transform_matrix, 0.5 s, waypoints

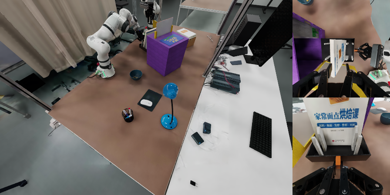R 75 149 104, 67 -27 -70, -38 -92 0, 15. L 192 101 389, 0 -1 -100, -93 36 0, 45. Camera 856 -1144 861, -29 51 -81, 87 49 -1
right matrix: 0.642 -0.380 0.665 0.075 -0.265 -0.925 -0.273 0.149 0.719 -0.001 -0.695 0.104; gripper: 0.015
left matrix: -0.364 -0.932 -0.001 0.192 -0.931 0.364 -0.006 0.101 0.006 -0.001 -1.000 0.389; gripper: 0.045

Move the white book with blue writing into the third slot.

right matrix: 0.657 -0.366 0.659 0.074 -0.256 -0.930 -0.262 0.152 0.709 0.004 -0.705 0.103; gripper: 0.000
left matrix: -0.371 -0.918 -0.140 0.214 -0.929 0.367 0.055 0.094 0.001 0.150 -0.989 0.363; gripper: 0.044
